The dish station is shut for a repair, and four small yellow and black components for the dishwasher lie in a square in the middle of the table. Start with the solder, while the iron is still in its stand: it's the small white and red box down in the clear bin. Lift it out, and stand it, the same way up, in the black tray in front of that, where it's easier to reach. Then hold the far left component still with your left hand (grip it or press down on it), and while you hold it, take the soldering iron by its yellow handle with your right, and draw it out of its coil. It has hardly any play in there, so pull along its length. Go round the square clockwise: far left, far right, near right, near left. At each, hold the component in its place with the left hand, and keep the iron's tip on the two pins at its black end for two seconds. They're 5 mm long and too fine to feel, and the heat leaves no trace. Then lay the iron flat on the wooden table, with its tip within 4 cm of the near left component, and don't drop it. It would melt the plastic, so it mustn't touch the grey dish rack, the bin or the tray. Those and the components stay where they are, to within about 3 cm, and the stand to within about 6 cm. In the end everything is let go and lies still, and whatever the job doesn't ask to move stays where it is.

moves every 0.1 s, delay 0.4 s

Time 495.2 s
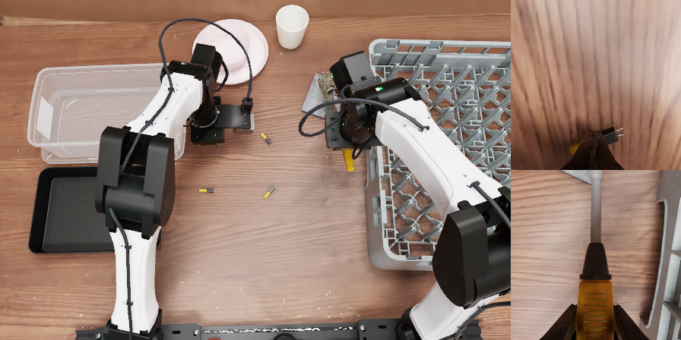C571 R541703338498598520600501505019 L472731351512599503510502400000

R503496475 L499506495
R504503483499502498490 L499506495
R503506489498502497490 L499506495
R503506494498502497490 L499506495
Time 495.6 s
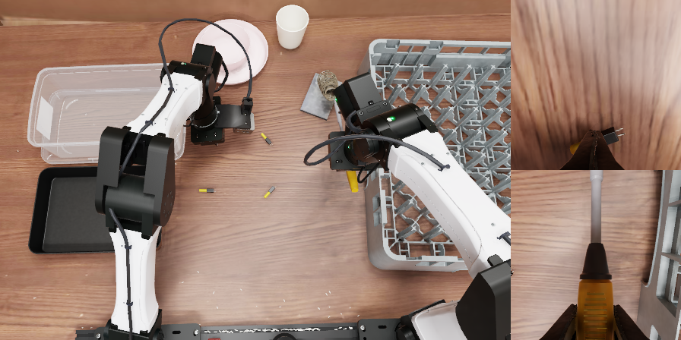C571 R540695326496597524600503505019 L472731351512599503510502400000

R503506495499502498490 L499506495
R503506497 L499506495
R503506496 L499506495
R502504498 L499506495
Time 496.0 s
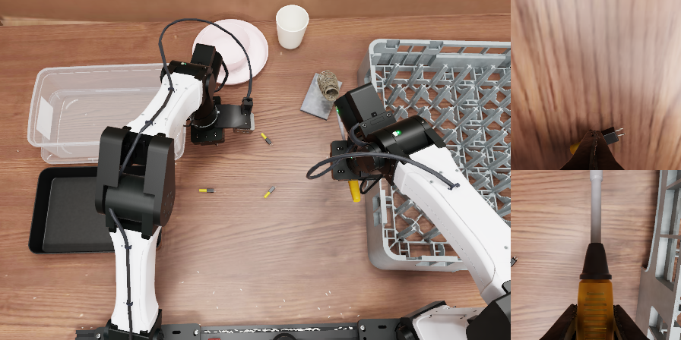C571 R541695322496597524600503504019 L472731351512599503510502400000

L499506495
L499506495
L499506495
L499506495
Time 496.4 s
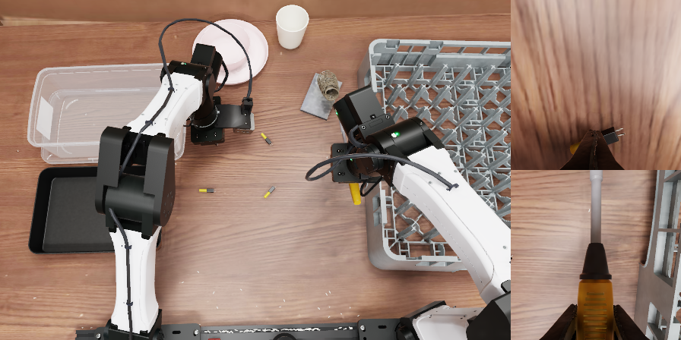C571 R541696321498597523600501503019 L472731351512599503510502400000

L499506495
R493501498499497500490 L499506495
R486503496498494499490 L499506495
R475506492498489499490 L499506495
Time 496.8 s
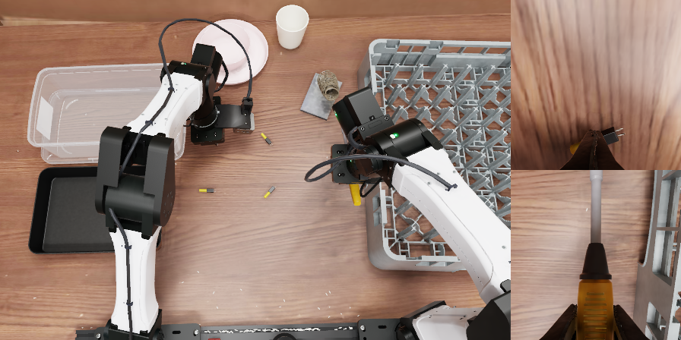C571 R542696321499597523600501503019 L472731351512599503510502400000

R468510491497486498490 L499506495
R458515489495481498490 L499506495
R451519488494478497490 L499506495
R446517488494476498490 L499506495
R443513490495476499490 L499506495
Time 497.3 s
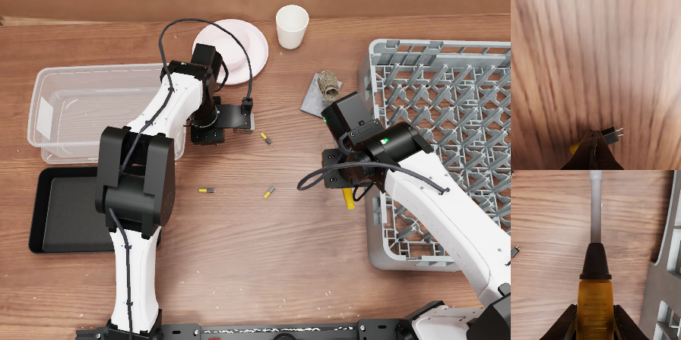C571 R535696318496597523599501512019 L472731351512599503510502400000

R446511491495477500490 L499506495
R449512492495479500490 L499506495
R457515497496482500490 L499506495
R462517502496485500490 L499506495
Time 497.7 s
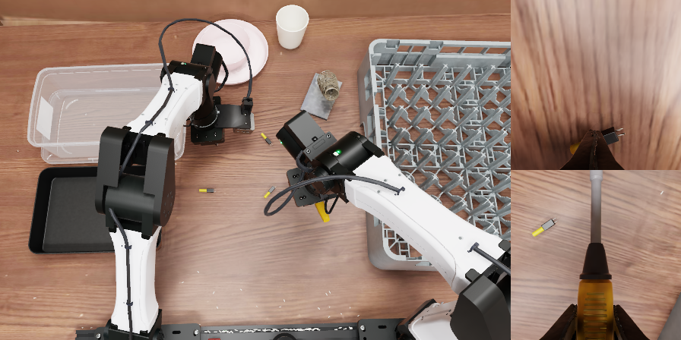C571 R521702313497599516595498532019 L472731351512599503510502400000

R471517508497490500490 L499506495
R476517512497493501490 L499506495
R482514512498495501490 L499506495
R485512511498496501490 L499506495
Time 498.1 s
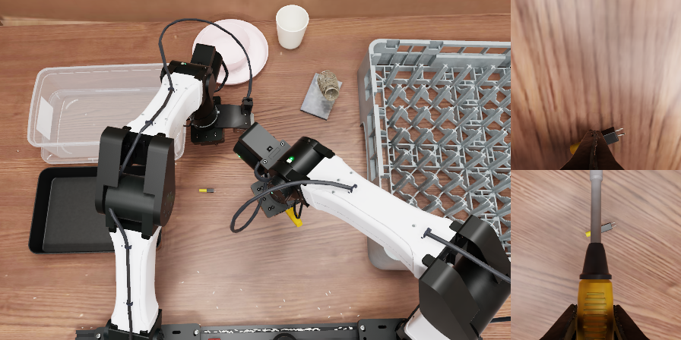C571 R506706310496599512586498550019 L472731351512599503510502400000

R489508507498497501490 L499506495
R491505506498498501490 L499506495
R493503504498498501490 L499506495
R493503504498498501490 L499506495
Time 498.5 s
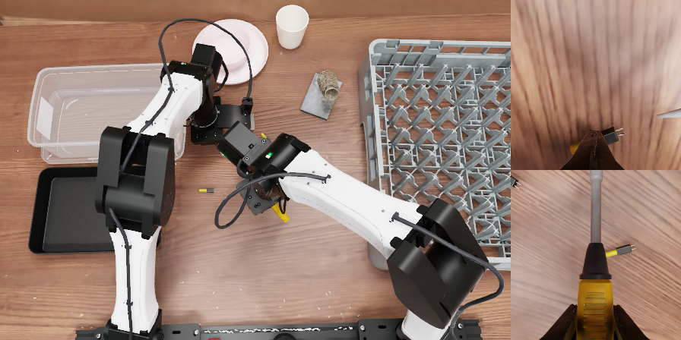C571 R500711313496599511584497555019 L472731351512599503510502400000

R494504503498498501490 L499506495
R494504503498498501490 L499506495
R496504502 L499506495
R497502502 L499506495
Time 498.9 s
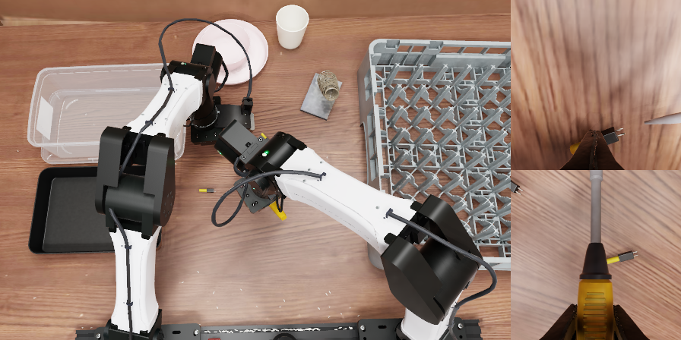C571 R499712314495599511583498555019 L472731351512599503510502400000

L499506495
L499506495
L499506495
L499506495
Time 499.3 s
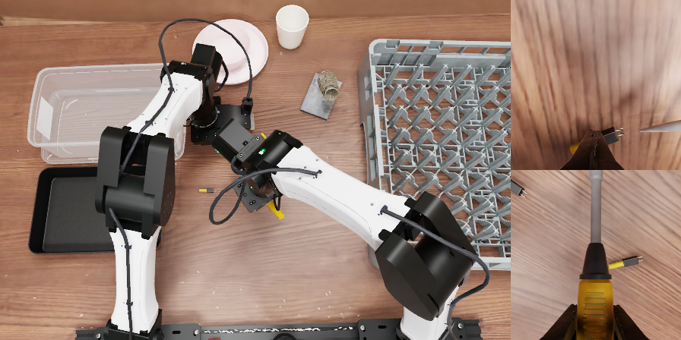C571 R498713314495599510582499557019 L472731351512599503510502400000

L499506495
R499502501 L499506495
R498504502 L499506495
R497507503 L499506495
R496508504500501501490 L499506495
R495506505 L499506495
R496505504 L499506495
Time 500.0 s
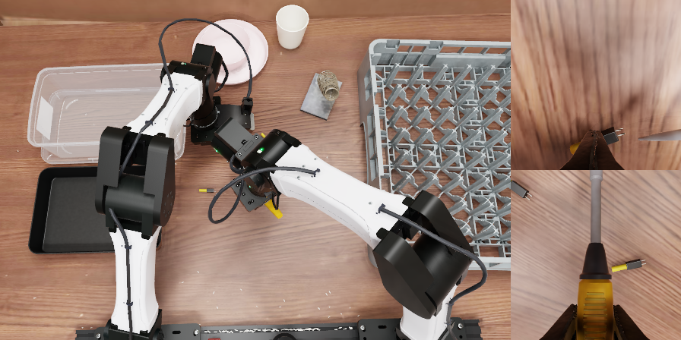C571 R497713314494599509582499557019 L472731351512599503510502400000

R496504504 L499506495
R497503504 L499506495
R497502503 L499506495
R498500503 L499506495
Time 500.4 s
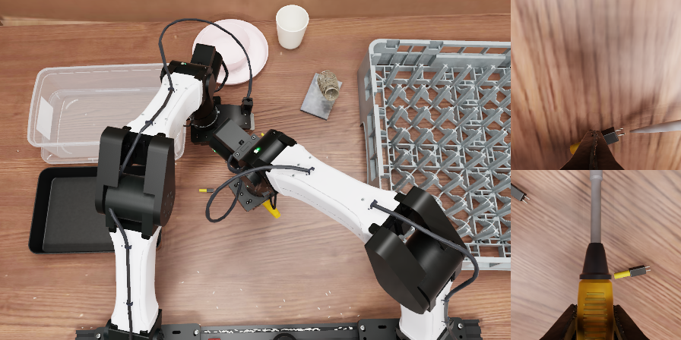C571 R496715315494599509582500557019 L472731351512599503510502400000

R498499503 L499506495
R498499502 L499506495
R499500502 L499506495
L499506495
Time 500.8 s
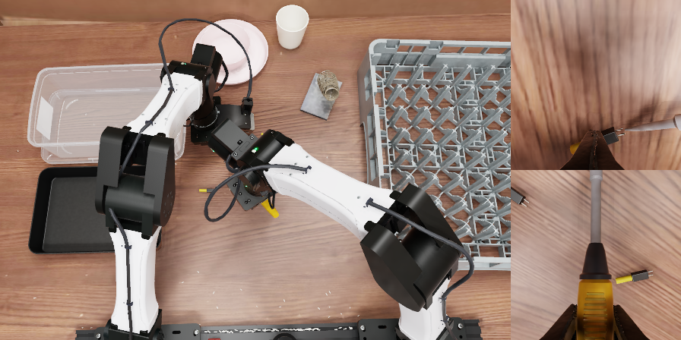C571 R495716315494599509582500557019 L472731351512599503510502400000

L499506495
L499506495
L499506495
R501501500500502500490 L499506495
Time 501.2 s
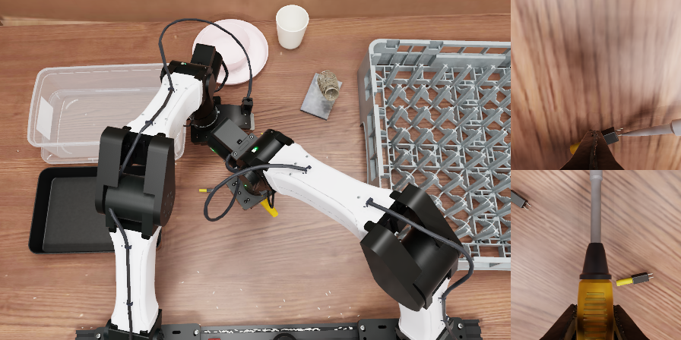C571 R495716316494599509582500558019 L472731351512599503510502400000

L499506495
L499506495
R502500499 L499506495
L499506495
L499506495
L499506495
L499506495
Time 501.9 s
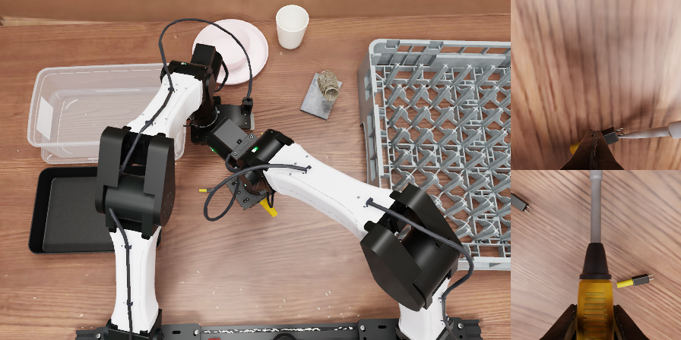C571 R495716316493599510582500557019 L472731351512599503510502400000

L499506495
L499506495
L499506495
L499506495
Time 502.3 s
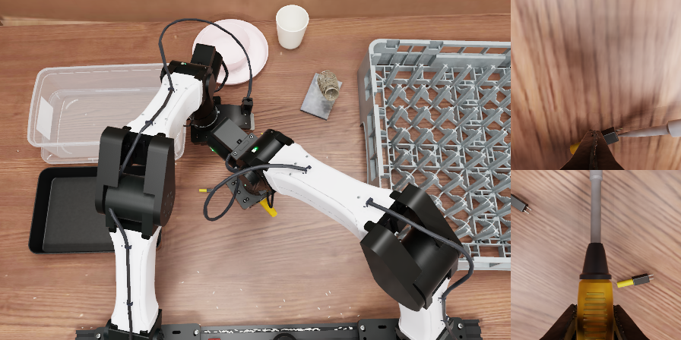C571 R495716316493599510583500556019 L472731351512599503510502400000

L499506495
L499506495
L499506495
L499506495
L499506495
L499506495
L499506495
L499506495
L499506495
L499506495
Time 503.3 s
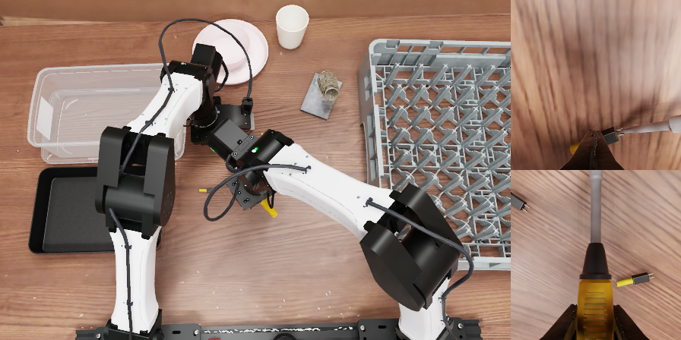C571 R495716316493599509583500556019 L472731351512599503510502400000

L499506495
L499506495
L499506495
L499506495
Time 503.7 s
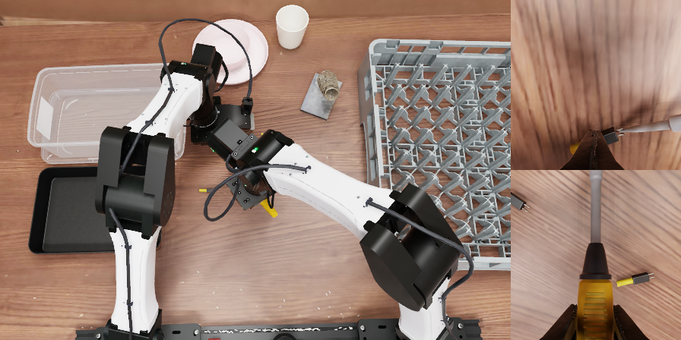C571 R495717316494599509583500556019 L472731351512599503510502400000

L499506495
L499506495
L499506495
L499506495
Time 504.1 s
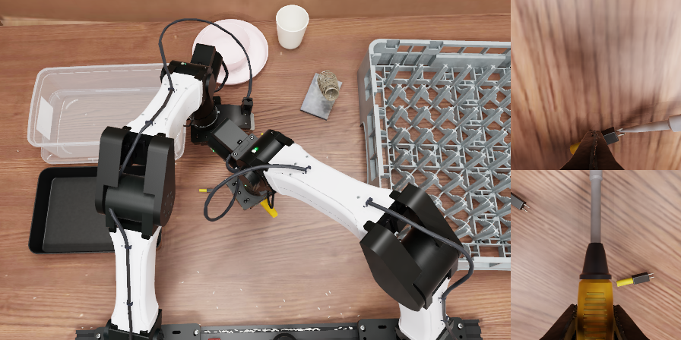C571 R495717316494599509583500556019 L472731351512599503510502400000

L499506495
L499506495
L499506495
L499506495
